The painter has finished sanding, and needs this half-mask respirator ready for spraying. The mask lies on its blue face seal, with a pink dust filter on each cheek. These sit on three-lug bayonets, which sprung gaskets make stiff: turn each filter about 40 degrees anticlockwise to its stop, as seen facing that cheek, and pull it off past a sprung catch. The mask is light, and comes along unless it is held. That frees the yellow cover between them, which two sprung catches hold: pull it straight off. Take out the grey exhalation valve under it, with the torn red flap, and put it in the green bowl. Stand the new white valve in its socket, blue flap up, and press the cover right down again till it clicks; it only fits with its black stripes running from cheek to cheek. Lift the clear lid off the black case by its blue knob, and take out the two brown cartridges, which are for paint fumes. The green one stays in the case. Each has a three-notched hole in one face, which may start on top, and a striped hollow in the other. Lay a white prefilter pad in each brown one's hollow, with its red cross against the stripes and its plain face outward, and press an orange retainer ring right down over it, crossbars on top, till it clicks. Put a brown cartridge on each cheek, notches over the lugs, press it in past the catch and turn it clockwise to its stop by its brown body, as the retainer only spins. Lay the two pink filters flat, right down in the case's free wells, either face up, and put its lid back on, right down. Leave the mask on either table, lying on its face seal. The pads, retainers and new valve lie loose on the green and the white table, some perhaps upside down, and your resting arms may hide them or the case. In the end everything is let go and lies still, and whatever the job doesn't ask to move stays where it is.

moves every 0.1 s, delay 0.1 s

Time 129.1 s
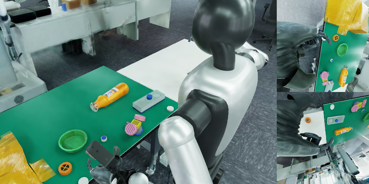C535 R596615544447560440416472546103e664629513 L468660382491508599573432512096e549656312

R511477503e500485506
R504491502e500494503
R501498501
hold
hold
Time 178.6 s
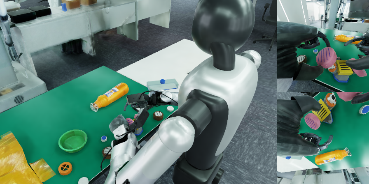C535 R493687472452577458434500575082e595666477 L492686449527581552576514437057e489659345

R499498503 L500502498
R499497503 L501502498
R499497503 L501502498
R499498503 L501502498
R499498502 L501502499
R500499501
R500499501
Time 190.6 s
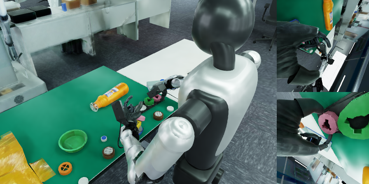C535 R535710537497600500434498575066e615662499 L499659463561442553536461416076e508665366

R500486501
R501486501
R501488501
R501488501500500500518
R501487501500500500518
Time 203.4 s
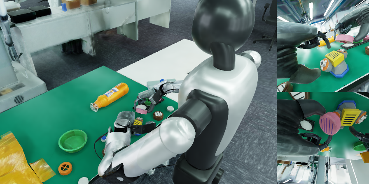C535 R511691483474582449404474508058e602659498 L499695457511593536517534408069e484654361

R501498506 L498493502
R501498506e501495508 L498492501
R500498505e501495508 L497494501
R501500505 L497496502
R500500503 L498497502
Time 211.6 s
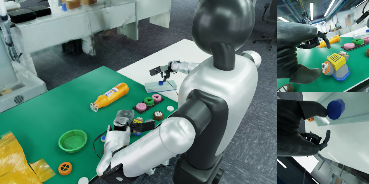C535 R548701579498600501475499597029e604647512 L498693457511592537518535408068e484654361

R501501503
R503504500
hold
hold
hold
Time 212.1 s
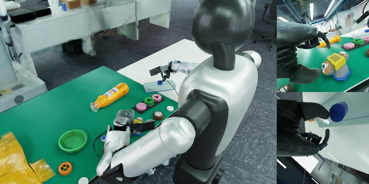C535 R549701580497600502475498597029e603647512 L498693457511592537518535408068e484654361

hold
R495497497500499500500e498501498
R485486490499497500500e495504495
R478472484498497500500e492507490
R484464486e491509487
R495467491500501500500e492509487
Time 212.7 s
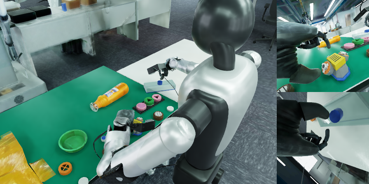C535 R543691575499600500472500596029e602649510 L498693457511592537518535408068e484654361

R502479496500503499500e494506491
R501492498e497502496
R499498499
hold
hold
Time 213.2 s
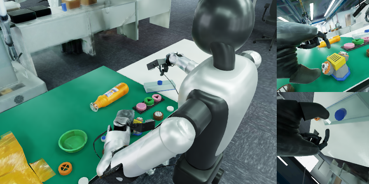C535 R544686574501600500475500597029e600651507 L498693457511592537518535408068e484654361

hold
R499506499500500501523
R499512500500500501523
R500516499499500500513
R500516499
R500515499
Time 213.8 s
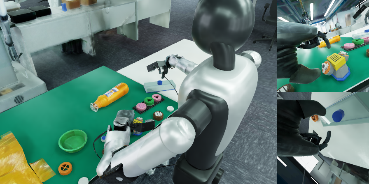C535 R544691574499600500475500597048e600651506 L498693457511592537518535408068e484654361

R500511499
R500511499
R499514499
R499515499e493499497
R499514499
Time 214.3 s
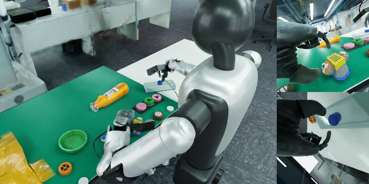C535 R544698574500600500475500597048e599651506 L498693457511592537518535408068e484654361

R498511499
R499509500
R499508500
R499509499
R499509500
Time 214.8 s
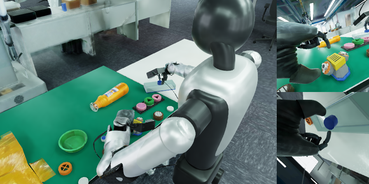C535 R544703574500600500475500597048e597650506 L498693457511592537518535408068e484654361

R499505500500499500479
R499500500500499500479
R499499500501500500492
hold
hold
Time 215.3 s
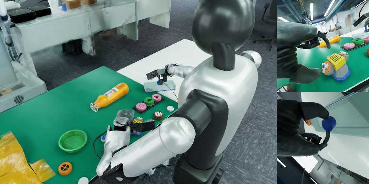C535 R544704574500600500475500597032e597650506 L498693457511592537518535408068e484654361

hold
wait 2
R500496500
R500493500
R500489501
R500486501
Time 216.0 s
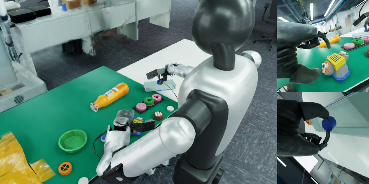C535 R543702573500600500474500597032e597651505 L498693457511592537518535408068e484654361

R500489502
R501489502
R502487501
R502484502
R502485502
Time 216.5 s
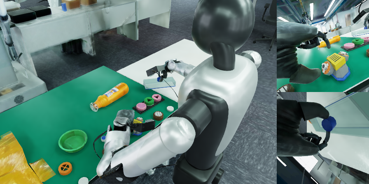C535 R543696573500600500474500597032e598652505 L498693457511592537518535408068e484654361

R502484503
R501484502
R501487502
R501493502
R501497502
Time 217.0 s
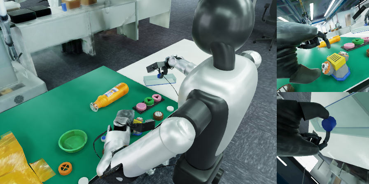C535 R543690573500600500474500597032e598652505 L498693457511592537518535408068e484654361

R502498502
R502498502
R501498502
R501499502
hold
hold
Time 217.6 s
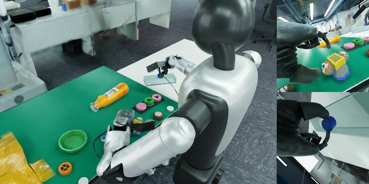C535 R544690574500600500474500597032e599652505 L498693457511592537518535408068e484654361

hold
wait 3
R495500494501497499500e501502498
R482499475503490499500e504508493
R466501447504480499500e508517486
R458507420503472499500e511521480
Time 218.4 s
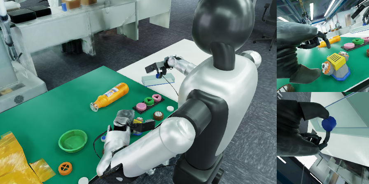C535 R538688567500600503465497594032e600654503 L498693457511592537518535408068e484654361

R459512401500469499500e513522478
R471514403498472499500e512518480
R485511432498481500500e509512486
R495506470499493500500e504506494
R499502492
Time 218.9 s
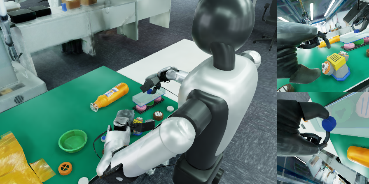C535 R523692528498600503429497571032e605662495 L498693457511592537518535408068e484654361

R500501498
R500501498
R500501498
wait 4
R500506500
R500512500
R501516500
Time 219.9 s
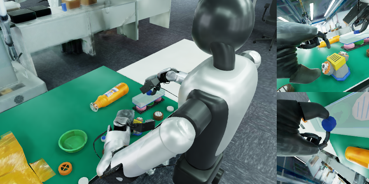C535 R523694528498600503429496571032e605662495 L498693457511592537518535408068e484654361

R501512500
R500509500
R500508500e497503493
R500509500e497503492
R500509498
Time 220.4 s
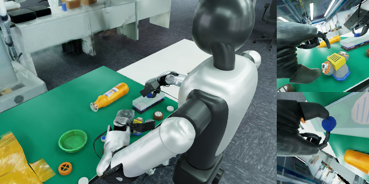C535 R523700528498600503429497571032e605663494 L498693457511592537518535408068e484654361

R500509500
R500509500
R500505499500499500523
R500502499500499500523
R500501500500500499511
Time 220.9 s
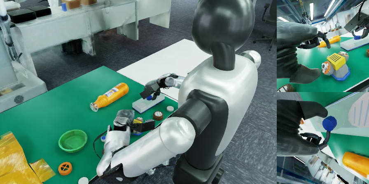C535 R523702527497600503429496570047e605663493 L498693457511592537518535408068e484654361

hold
R500495501500500499517
R501490500500500500517
R500485501500500501509e498501496
R501486501e497501496
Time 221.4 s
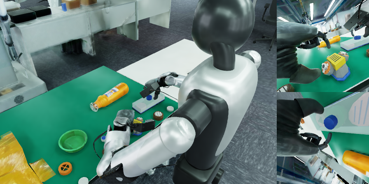C535 R523698528498600503429496570062e604663493 L498693457511592537518535408068e484654361

R499486498
R500486500
R500487500
R499493501
R499498500
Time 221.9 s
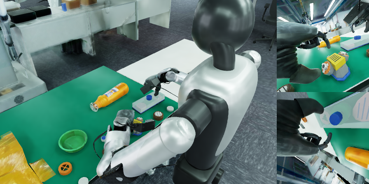C535 R523692528498600503429496570062e604663492 L498693457511592537518535408068e483653361

hold
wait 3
L497502491500506500500e491493497
L487506472500515500500e476480489
L477508465499515501500e473477486
L481505479498506502500e485486491
